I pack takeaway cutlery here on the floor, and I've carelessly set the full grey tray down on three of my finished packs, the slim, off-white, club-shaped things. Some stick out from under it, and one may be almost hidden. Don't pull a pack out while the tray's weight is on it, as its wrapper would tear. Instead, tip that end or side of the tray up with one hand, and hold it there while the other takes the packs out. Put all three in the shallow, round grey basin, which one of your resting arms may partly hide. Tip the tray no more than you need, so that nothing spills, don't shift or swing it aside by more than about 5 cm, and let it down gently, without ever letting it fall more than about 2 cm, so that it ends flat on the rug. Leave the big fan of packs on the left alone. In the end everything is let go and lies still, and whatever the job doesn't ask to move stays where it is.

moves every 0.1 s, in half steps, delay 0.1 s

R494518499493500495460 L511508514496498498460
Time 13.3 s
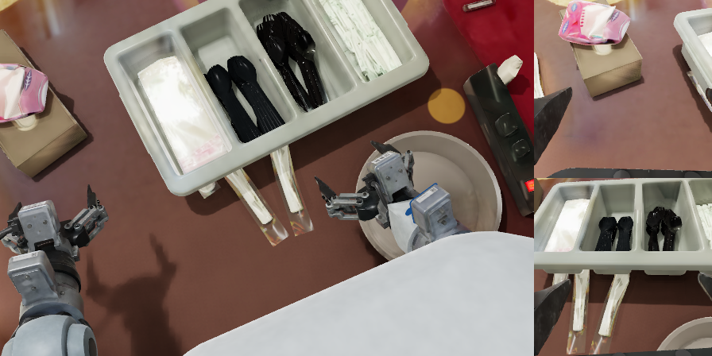C576 R529744318454559566584505555102e615668201 L423744306477559577596501527102e456688160

R487536499489502491460 L520516529493496497460
R473558501480500485468 L542528558487492494460
R465578495469498480487e475572566 L552536575481488494473e515558605
R456590500467500477500e459588583 L570540594481488489485e453550628
R450598500467500475500 L570542599478488490493
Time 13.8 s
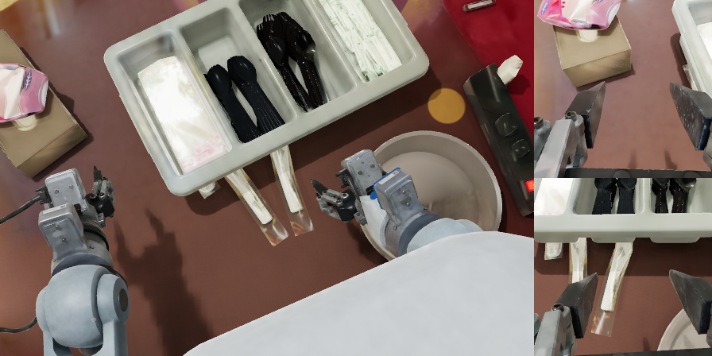C576 R525759316463577553584503553062e610678210 L431751316474569567593500535050e459696175

R444602499473510482500 L569546596476490494500
R456616496477514477500e468564641 L567544597477492492500e461518662
R458602492484518486500e435554563 L558544582482492492500e491510636
R468582499493522495500 L537536571486492496500
R486564498495520496500 L523538543489494495500
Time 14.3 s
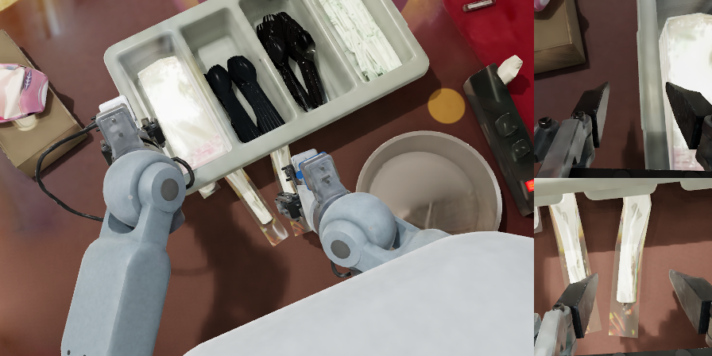C576 R514782316481590540591502541061e604694237 L446762337475582551589500545046e447702209

R493548495497514497500e476514520 L509536524493498497500e484494547
R499522502499508497500e499506526 L497522507e472492523
R503508503 L492506503
hold
hold
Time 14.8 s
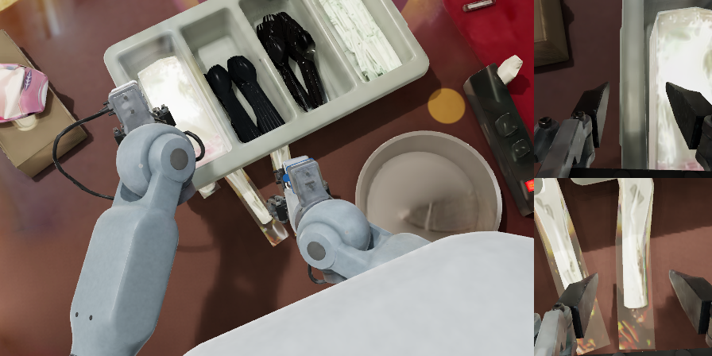C576 R513790315486591540595500533061e598697239 L449767342476585547589500546046e447701218

hold
L495518507
L493538510
L491554511
L491556511e462486531
L493544510e455482533
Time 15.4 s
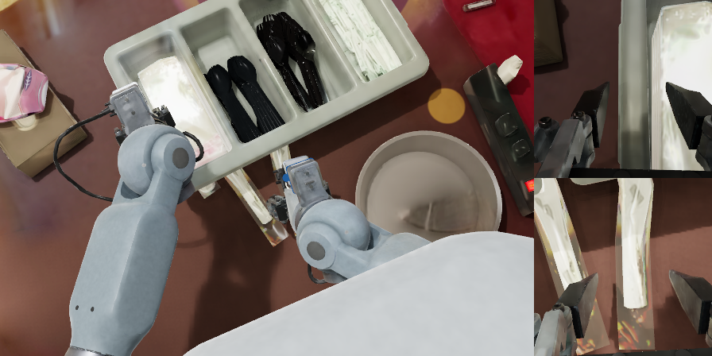C576 R513790315486591540595500533061e598697239 L448775344476585547588499547046e446701220

L490530509
L498516504
L500506500e493496506
Le493496506
hold
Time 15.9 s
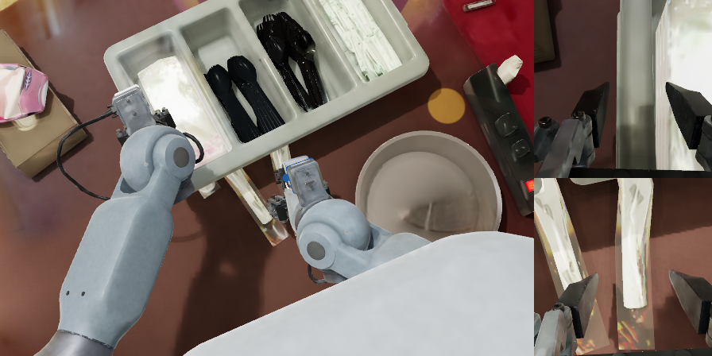C576 R513790315486591540595500533061e598697239 L447780345475585547589500546046e440698224

hold
hold
hold
L500500500500500500460
L500500500500500500460
L500500500500500500464
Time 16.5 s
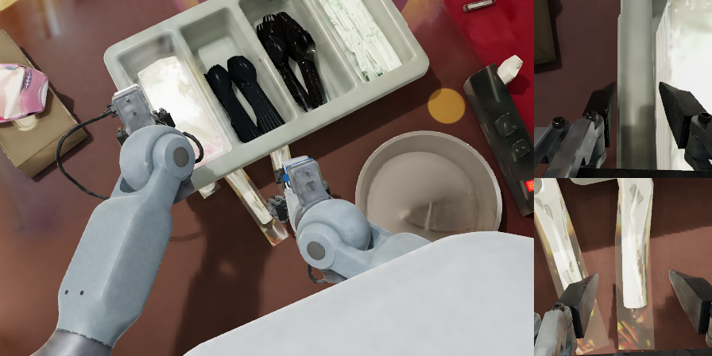C576 R513790315486591540595500533061e598697239 L446780345475585547589500546029e440698225

L502500501500500500478
L502500501500500500477
L502500501500500500477
L504486502500500504490
L506474501500500509490
Re520496533 L512456503501500513490e486492516
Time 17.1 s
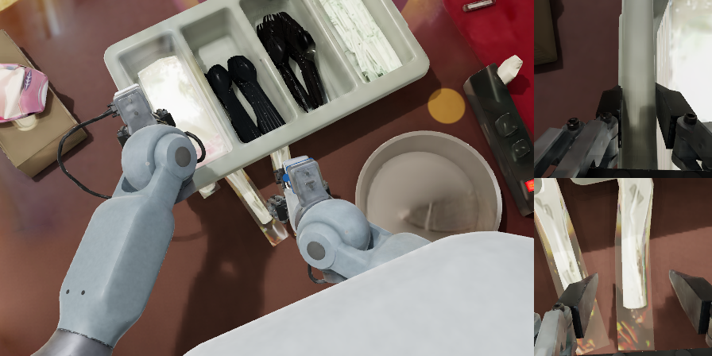C576 R513790315486591540595500533061e598697240 L447779345474585547588502547023e440698225

Re525494542 L514446504500502515490e481488522
R498498504 L513436510501504518490
R497500497 L515432511501502518490
R499522497497508501500e501502529 L516434514500500515490e495488537
R499542502498516499500e486508531 L516436518499500513490e489484545
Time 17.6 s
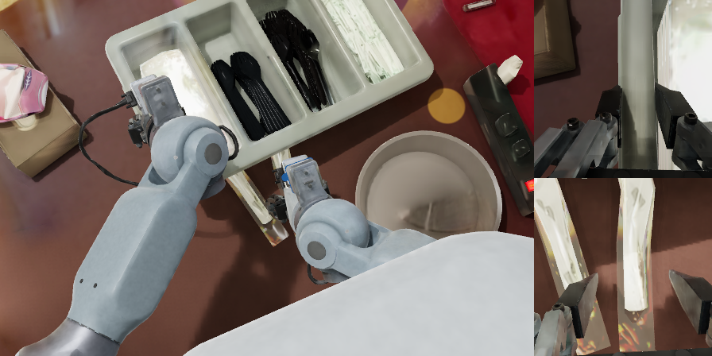C576 R512791315486591540595501532061e599697244 L450768344463582544587514547024e440697229

R500542509499512497500 L510446522500502511490
R498536505496508498500 L509458519501502507490
R502520505 L503474512e489490521
R502506505e504500521 L502482510e486490516
R503500503e509498519 L500486511
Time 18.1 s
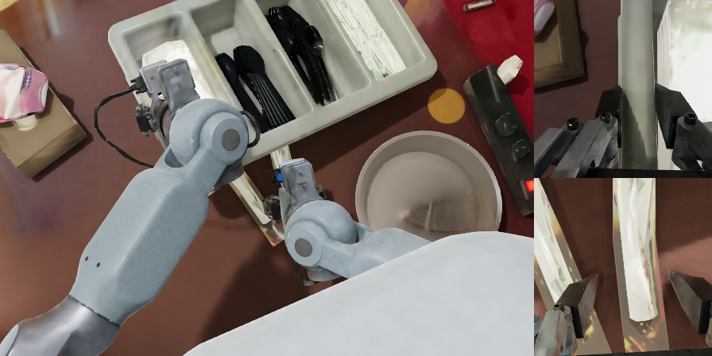C576 R512798316490592539597501525061e596698247 L452760346459580543587520546023e438695235

R505500504 L499488508
R504500502 L499488508
R504500502 L499490508
L499492506
L498494504
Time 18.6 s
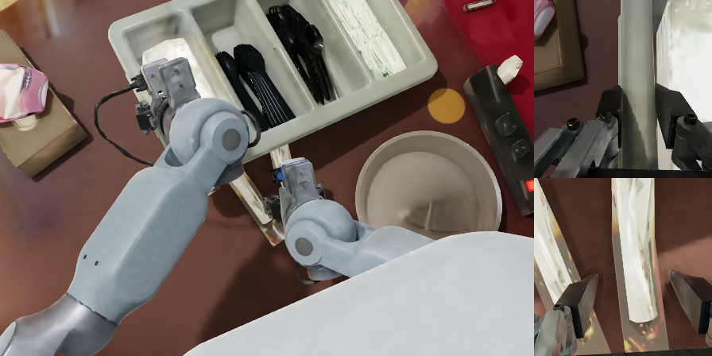C576 R512798316490591539597500524061e596698249 L453759346459580544587520545023e437694236

L499496502
hold
hold
hold
R502500501500500500460
R502500501500500500460
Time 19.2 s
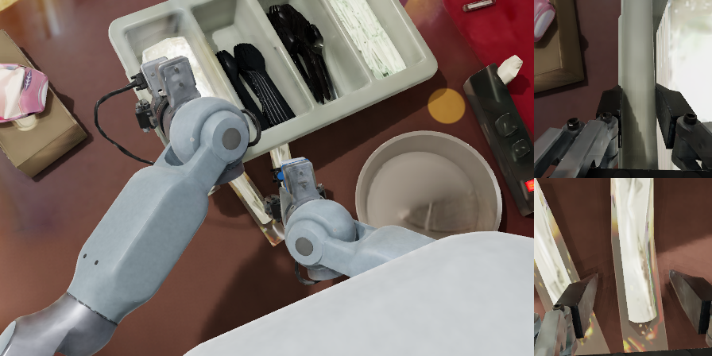C576 R512798317490591539597500524056e596698249 L453759347459580544587520546023e437694236

R500500500500500500460
R498500499500500500468
R498500499500500500476
R498500499500500500476
R500500500500500500476
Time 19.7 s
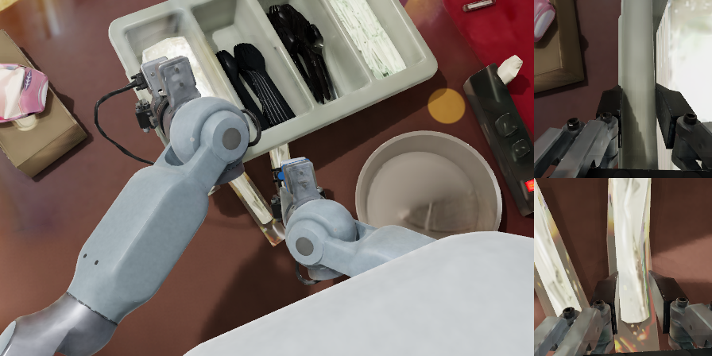C576 R512798317490591539597500524025e598698249 L453759347459580544587520546023e437694236

R507490484498496499490
R514482467496492498490
R538464443491484496490
R554450427488478497490e593452512
R575434439490472498490e620428535
R585426450495468498490
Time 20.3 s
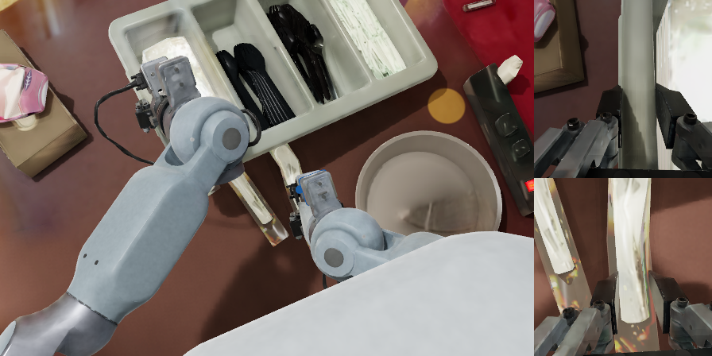C576 R521791306488594532593500536025e611690251 L453759347459580544587520546023e437694236

R596426470500468500490
R601432479503470503490e621362562
R615450496507474503490e611344571
R621466494507474505490
R629490491505476504490
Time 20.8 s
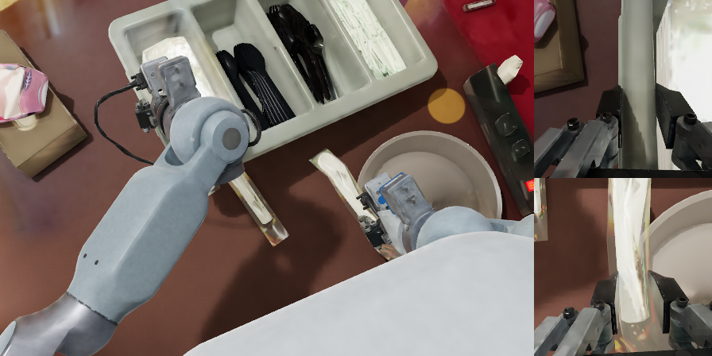C576 R546775302478593530581500558025e639660264 L453759347459580544587520546023e437694236

R633506495504476502490
R633526501501476498490
R633538510498476495490
R616550520495478491490
R599558528495478487490
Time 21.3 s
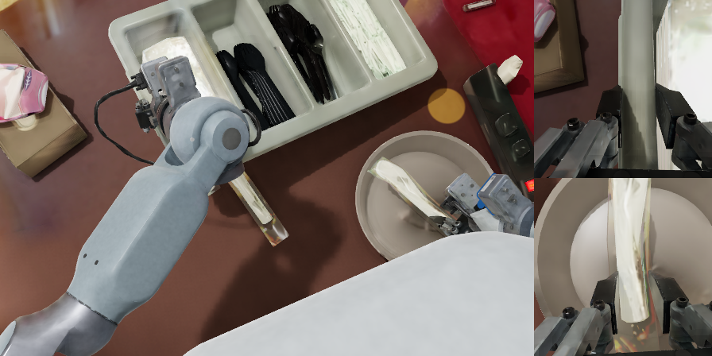C576 R576779303469592526567501574025e647634276 L453759347459580544587520546023e437694236

R565558531494482489490
R544556528495488491490
R522542519496494494490
R515532511498496495490
R504516506e498520486
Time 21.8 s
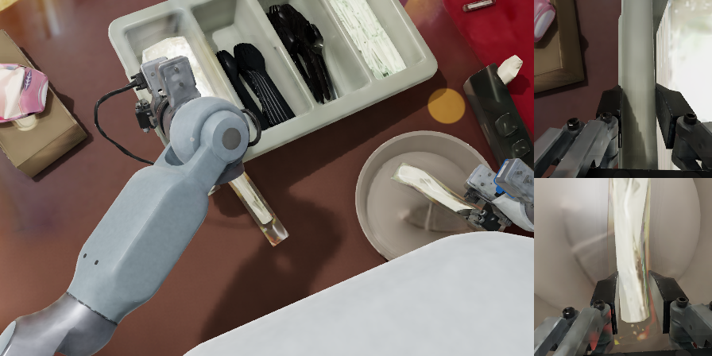C576 R588791308474595518557500582025e646639275 L453759347459580544587520546023e437694236

R504506502e500510489
hold
R502502496
R502502496
hold
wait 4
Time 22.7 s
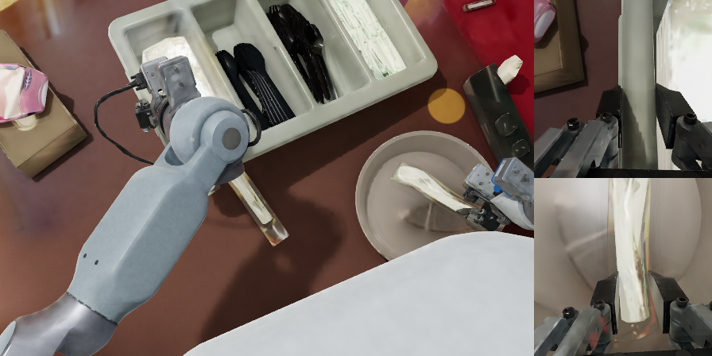C576 R589793309474595518556500583025e646641273 L453759347459580544587520546023e437694236

R500498500500500500536
R500498500500500500536
R487482499500502500531
R472468499502504501513
R432456496503506503500
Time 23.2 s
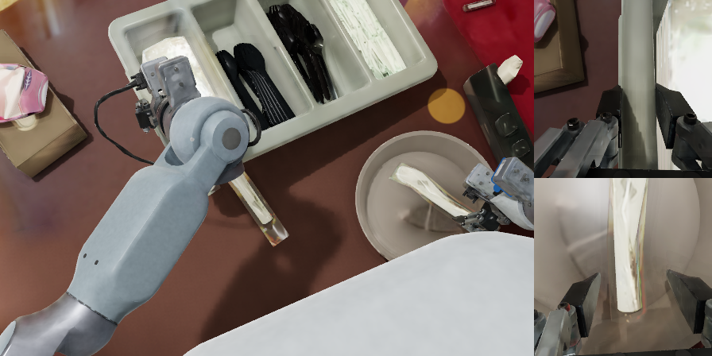C576 R588791309475595518558500582058e646641273 L453759347459580544587520546023e437694236

R401454491502510505500
R371456491501512507500
R361462493503512508500
R354464499505512509500
R357468498504512506500
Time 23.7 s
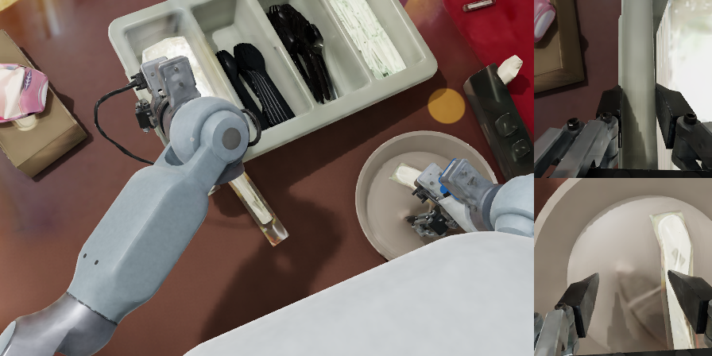C576 R563782307475594522565499576059e643648270 L453759347459580544587520546023e437694236

R356474496504512506500
R355480493503512508500
R358494490503512508500
R359502493504512506500e413604488
R368520497505512504500e404596504
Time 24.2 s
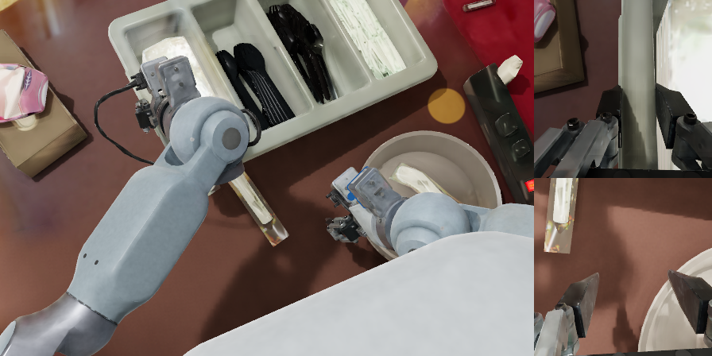C576 R529779305474592528573500568059e629674260 L453759347459580544587520546023e437694236

R371530505505512504500
R397542511503510503500
R418548517502508501500e419550526
R454544521501506498500e446526539
R465532520503504499500
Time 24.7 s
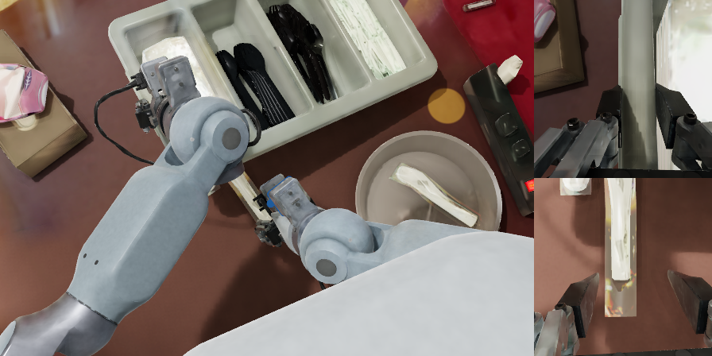C576 R503787306475591533580501561059e608692261 L453759347459580544587520546023e437694236

R487516514
R495506502e494500513
Re502496514
R500500504
R500500504
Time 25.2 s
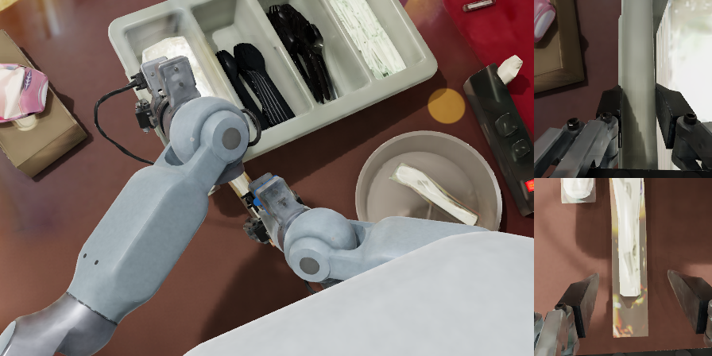C576 R500790307475591534580500559059e604694265 L453759347459580544587520546023e437694236

R500500504
R501498503
hold
hold
hold
hold
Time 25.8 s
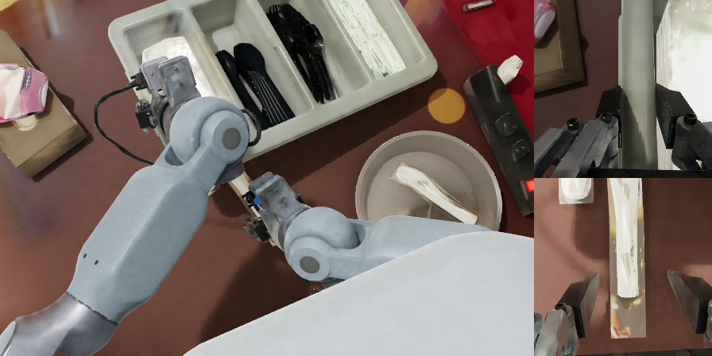C576 R500790308476591534580499559059e603694266 L453759347459580544587520546023e437694236

hold
R490510507499502502500
R481522513498504499500
R479532517
R481534518498504499500e468508532
R491532516e479502537
R494522513
